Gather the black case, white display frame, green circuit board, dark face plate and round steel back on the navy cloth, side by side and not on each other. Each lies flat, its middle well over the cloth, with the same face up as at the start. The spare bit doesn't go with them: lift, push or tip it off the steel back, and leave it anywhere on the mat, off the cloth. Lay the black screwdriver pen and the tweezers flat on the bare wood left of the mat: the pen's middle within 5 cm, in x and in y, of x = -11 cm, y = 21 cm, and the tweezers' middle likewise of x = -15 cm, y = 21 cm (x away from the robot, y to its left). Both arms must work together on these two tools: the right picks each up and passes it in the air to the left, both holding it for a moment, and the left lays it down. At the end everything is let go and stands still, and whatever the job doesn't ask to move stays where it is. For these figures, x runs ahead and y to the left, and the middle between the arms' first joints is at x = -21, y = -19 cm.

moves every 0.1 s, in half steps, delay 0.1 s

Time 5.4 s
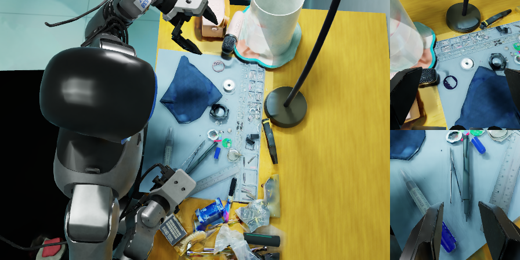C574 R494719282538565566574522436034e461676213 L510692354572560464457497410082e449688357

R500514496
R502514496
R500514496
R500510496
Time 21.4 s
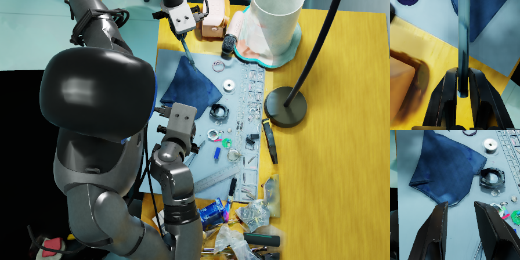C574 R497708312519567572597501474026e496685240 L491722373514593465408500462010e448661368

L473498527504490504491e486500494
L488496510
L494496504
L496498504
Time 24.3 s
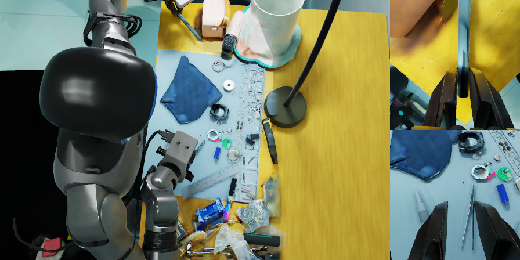C574 R497715298531568567589504455026e483686227 L490728392522593471420500439010e457671369

R493512484502508500500 L494514498
R494510488504506500500e485490483 L496510500
R491514484504506502500e483486479 L496510498
R491514484502506504500 L498508498
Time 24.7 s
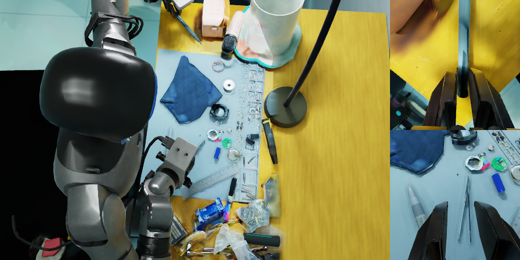C574 R497717295535567565586504450026e479685223 L489730392521593471420499439010e458672368

R494516486502508504500 L498504498500502502514
R493518482502508502500 L498502500500502502514
R493514484502506502500 L498502500500502502510
R494508492502504500500 Le506490504
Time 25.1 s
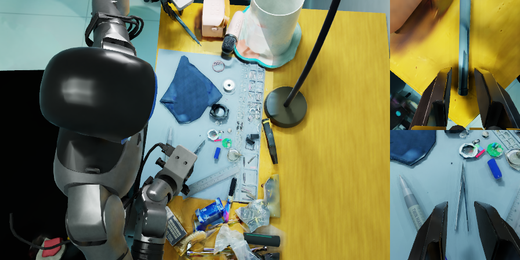C574 R497720292538567564584505445026e476683221 L489730392521593471420499439022e459672368

R492506494 Le504488504
R492506494 L502488500
R492504498 L502476500
R492502502 L506476500
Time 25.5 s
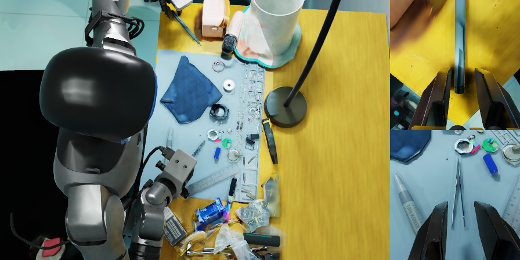C574 R497721290539567563583505444026e474683219 L487730392519594471420497440023e459671369

R492502502 L512474496
R490500502 L510472494500502494500
R490500502 L508474486500506496500
R492500502e508494498 L511480478500508494500
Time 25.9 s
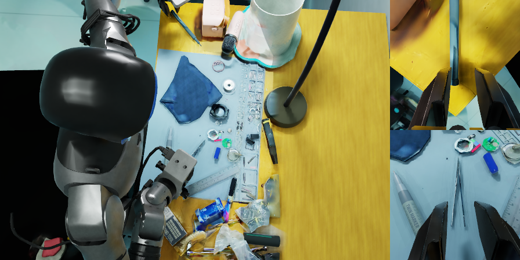C574 R497722290539567563583505444026e474683219 L486726392518594471419497441023e455666369

R496498502e510492498 L509486472500508494500
L511488472500508494500
L511490480498506494500
L507492482498504496500
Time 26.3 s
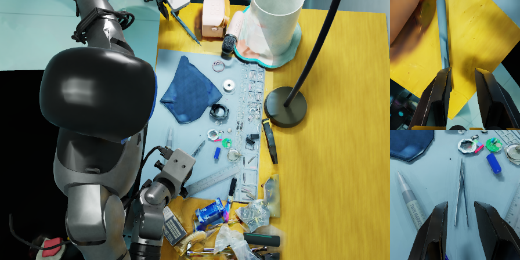C574 R496721291538567564583506445026e475682219 L486724387516594470416498446023e452662369

L503494482
L501496480498502498500
L505498482498504496500
L503498484
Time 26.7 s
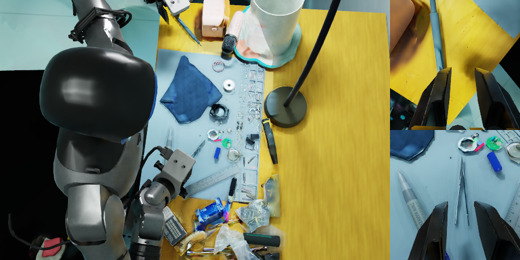C574 R496721291538567564583506444026e475682219 L486723384516594469414498449023e450660369

L498498486500502498500
L498498488
L500498490500502498500
L500500490
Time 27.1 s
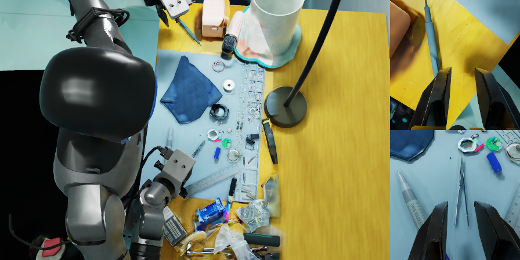C574 R496721291538567564583506444026e475682219 L486722382516594469413498451023e449658368

L498500492498502498500
Re510494500 L498500494
Re512492500 L498500494
L498500494
